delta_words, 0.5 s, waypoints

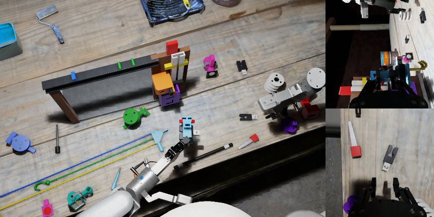R 370 986 406, -35 94 -3, -36 -10 93, 32. L 69 890 263, 71 -1 70, 0 100 2, 16. Camera 1067, 0 92 39, 100 0 0

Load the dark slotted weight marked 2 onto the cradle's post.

R right 9 down 12 away 3 tipnear 7 cw 17 tipleft 7 close 1 L right 0 tipnear 1 close 16
